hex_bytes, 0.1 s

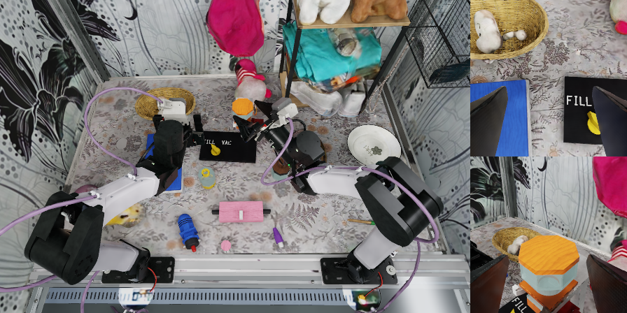R 15 601 494, -62 -31 72, 76 0 65, 75. L -177 694 516, 3 25 97, 100 -1 -3, 81. Camera 852, -3 86 50, 100 3 0

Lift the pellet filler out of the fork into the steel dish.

8027F78308078037FB2BE800800800800800800195
